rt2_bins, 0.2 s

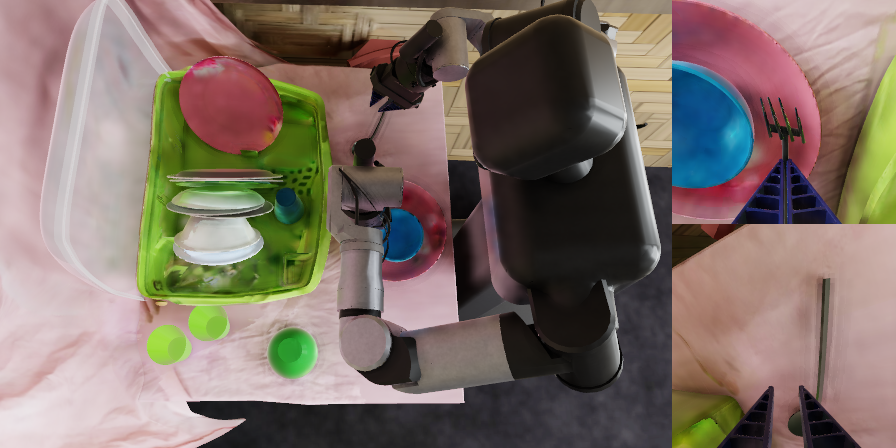R 196 -348 57, 39 -12 -91, -82 40 -40, 22. L 261 -61 77, 1 0 -100, 100 0 1, 4. Camera 320 284 1261, -1 -28 -96, -100 5 0

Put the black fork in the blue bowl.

0 121 140 113 123 128 130 220 127 130 112 128 128 128 255
